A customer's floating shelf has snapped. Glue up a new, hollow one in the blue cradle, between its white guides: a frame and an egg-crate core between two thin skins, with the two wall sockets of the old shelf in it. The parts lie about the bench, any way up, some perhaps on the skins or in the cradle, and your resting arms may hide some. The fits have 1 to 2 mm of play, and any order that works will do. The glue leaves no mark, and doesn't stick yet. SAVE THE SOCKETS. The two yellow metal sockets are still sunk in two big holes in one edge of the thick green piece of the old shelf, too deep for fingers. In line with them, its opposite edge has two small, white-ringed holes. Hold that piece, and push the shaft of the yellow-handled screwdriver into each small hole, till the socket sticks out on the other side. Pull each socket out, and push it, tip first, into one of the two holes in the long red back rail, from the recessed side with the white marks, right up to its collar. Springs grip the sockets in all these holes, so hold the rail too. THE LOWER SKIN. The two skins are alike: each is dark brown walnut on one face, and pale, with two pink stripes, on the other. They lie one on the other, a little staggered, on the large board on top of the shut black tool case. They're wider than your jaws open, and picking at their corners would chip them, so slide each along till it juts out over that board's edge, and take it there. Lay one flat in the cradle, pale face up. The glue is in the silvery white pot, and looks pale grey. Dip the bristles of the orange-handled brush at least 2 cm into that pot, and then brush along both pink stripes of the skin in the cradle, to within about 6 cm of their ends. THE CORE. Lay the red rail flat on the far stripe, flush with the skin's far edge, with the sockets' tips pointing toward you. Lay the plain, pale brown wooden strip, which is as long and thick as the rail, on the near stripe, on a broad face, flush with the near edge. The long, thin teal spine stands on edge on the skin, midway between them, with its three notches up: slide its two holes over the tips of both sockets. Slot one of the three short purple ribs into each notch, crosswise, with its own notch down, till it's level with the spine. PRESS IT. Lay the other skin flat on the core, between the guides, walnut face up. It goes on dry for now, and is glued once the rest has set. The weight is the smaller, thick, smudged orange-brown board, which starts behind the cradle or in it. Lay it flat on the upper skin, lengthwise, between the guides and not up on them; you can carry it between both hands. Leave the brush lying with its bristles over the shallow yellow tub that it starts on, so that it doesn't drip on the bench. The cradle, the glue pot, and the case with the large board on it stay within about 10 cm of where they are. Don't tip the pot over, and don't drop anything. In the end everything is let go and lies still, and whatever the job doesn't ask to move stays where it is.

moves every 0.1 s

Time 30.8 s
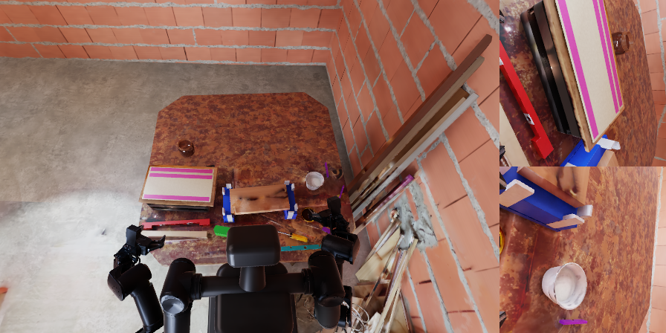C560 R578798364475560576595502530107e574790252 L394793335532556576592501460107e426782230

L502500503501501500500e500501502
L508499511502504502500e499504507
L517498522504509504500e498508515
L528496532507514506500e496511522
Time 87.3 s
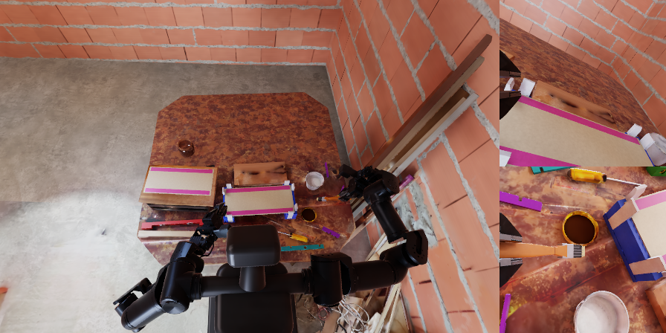C560 R607795374461592491529522593017e626740295 L468789362536532588543578454014e394774251

R493471530494497486490
R494471529494497486490e485489545
R493471530494495485490e488467545
R497469531494494483490
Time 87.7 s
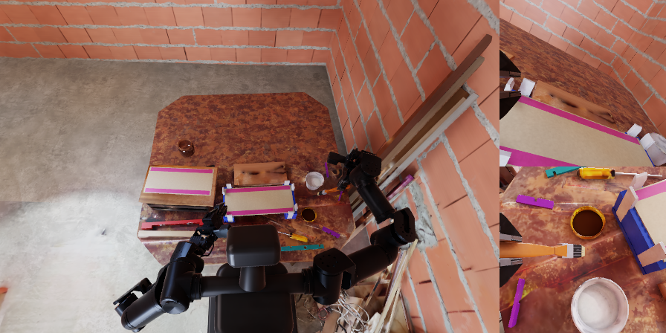C560 R605787383482596479529526592017e619735311 L468789362536532588543578454014e394774251

R497466534496492482490
R496465536497491482490
R492468536500489484490
R492473535503489485490
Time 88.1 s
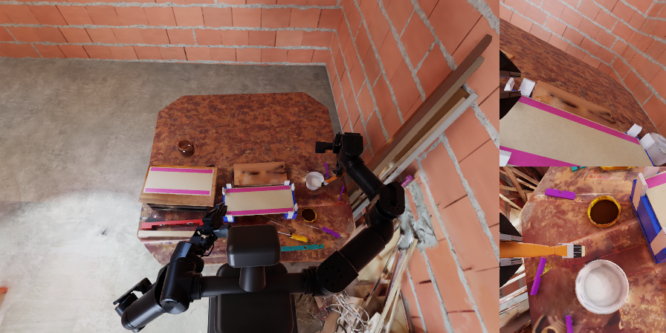C560 R602777396508597476522522595017e611721325 L468789362536532588543578454014e394774251

R493484522503492491490
R490494517505492494490
R490499518508492494490e495487504
R487500516507491495490e495485504
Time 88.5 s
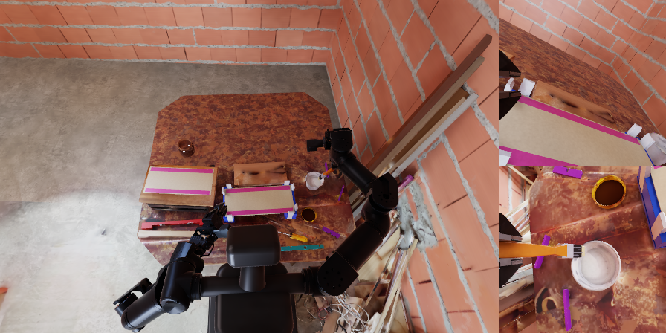C560 R598775403517597484514513598017e607717329 L468789362536532588543578454014e394774251

R493500509505494496490
R493504505504496498490
R494508502503497499490
R496508501503498499490
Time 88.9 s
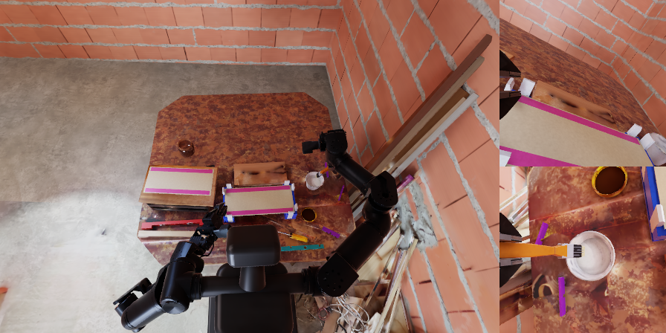C560 R595777406522597493507505600017e607715329 L468789362536532588543578454014e394774251

R497506501502498499490e500493499
R497504501502498499490e499491500
R499500503502498498490
R497501503502498499490
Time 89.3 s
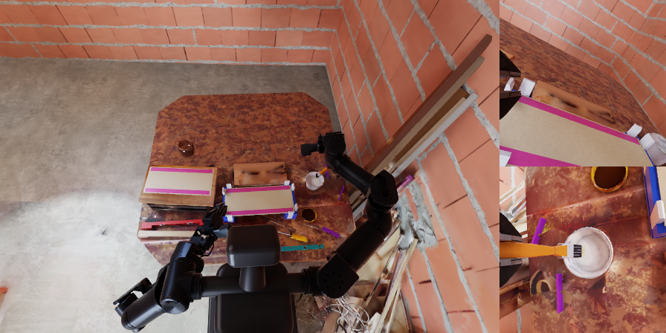C560 R594779406523597497505502600017e607714329 L468789362536532588543578454014e394774251

R496504502502498499490
R497503500
hold
hold
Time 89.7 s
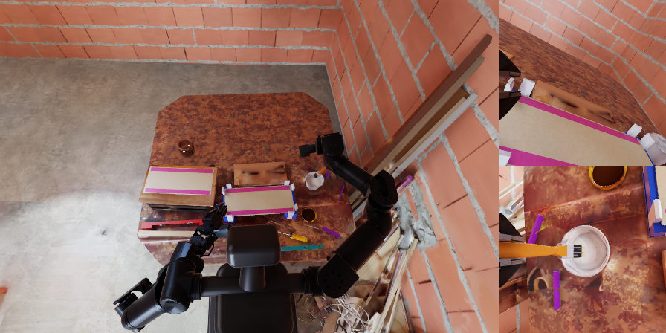C560 R593779407523597498503501600017e607714329 L468789362536532588543578454014e394774251

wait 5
R500509500
R500518500
R499526499
R498530499
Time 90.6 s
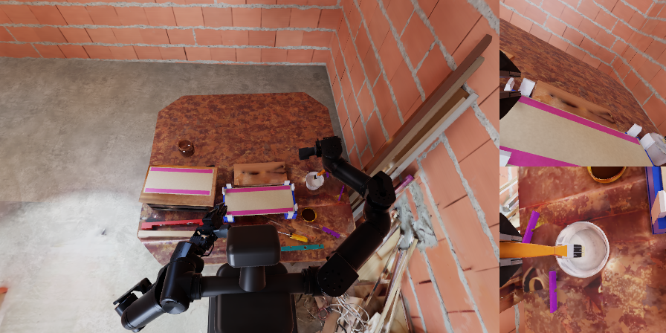C560 R593787407523597499503500600017e607717329 L468789362536532588543578454014e394774251

R498530498
R498529498
R499524498
R499520498
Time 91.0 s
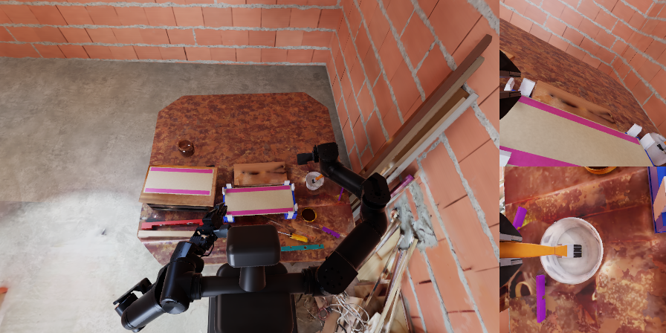C560 R593797406523597499503500600017e606721330 L468789362536532588543578454014e394774251

R499511499
R498504500
hold
hold
R499490500
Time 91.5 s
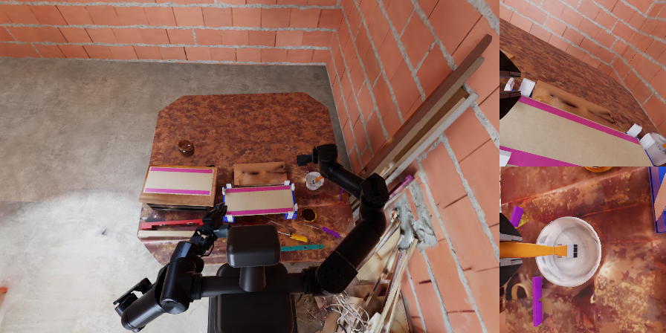C560 R593798406524597498503501600017e605722330 L468789362536532588543578454014e394774251

R499479501
R500469502
R500465502
R500463502
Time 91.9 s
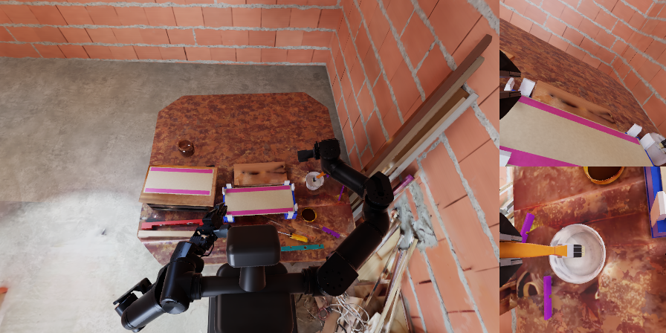C560 R592787406523597497504502600017e607718330 L468789362536532588543578454014e394774251

R500463503
R500477503
R500491502
hold
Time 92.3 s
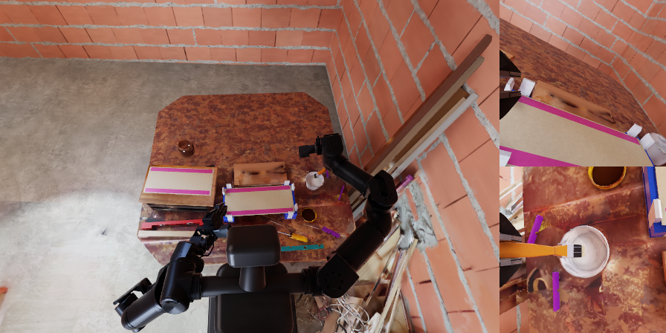C560 R592780406523597498504501600017e606714329 L468789362536532588543578454014e394774251

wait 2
R493499503e497500503
R473499509501499500490e487501512
R443500516502498501490e473503523
R415503517503496503490e459506531
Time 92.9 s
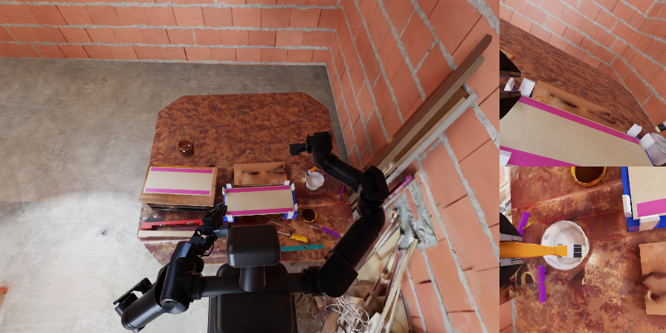C560 R578780410522597501503498600017e599715335 L468789362536532588543578454014e394774251

R393505512502495505490e448510534
R378508502501495506490e438514533
R370510490500495507490e432516528
R372511476498495509490e431517521
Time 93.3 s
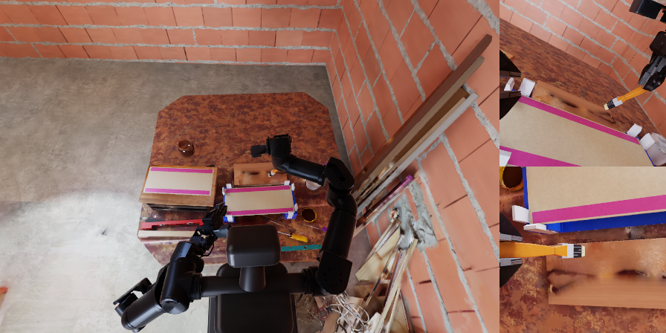C560 R530782408514599503499497600017e575720345 L468789362536532588543578454014e394774251

R382509466497495509490e435516513
R399507462496496508490e443515506
R423505465496497507490e455512502
R454503477498499505490e473507500
